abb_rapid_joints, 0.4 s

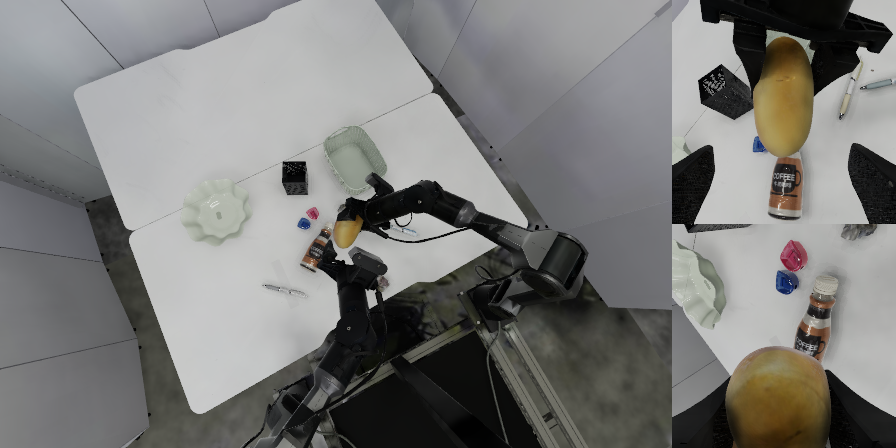R joints 27 103 -77 40 44 43, 355 -17 197, 23 61 -76, -56 -55 -62, 49. L joints -62 82 -58 52 40 -38, 277 33 244, 70 -28 -66, -65 -64 -42, 88. Camera 204 111 924, 21 -12 -97, -43 -90 2
T_ROB_R: MoveAbsJ [27.2,102.9,-76.8,39.7,43.7,43.5], vmax, fine, tool0;
T_ROB_R: g_MoveTo 49.3;
T_ROB_L: MoveAbsJ [-62.4,82.0,-57.7,52.1,39.9,-38.3], vmax, fine, tool0;
T_ROB_L: g_MoveTo 87.7;

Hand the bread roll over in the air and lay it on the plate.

T_ROB_R: MoveAbsJ [27.2,102.9,-76.6,39.7,43.7,43.5], vmax, fine, tool0;
T_ROB_R: g_MoveTo 8.4;
T_ROB_L: MoveAbsJ [-60.0,88.5,-56.3,65.4,33.9,-53.4], vmax, fine, tool0;
T_ROB_L: g_MoveTo 82.0;
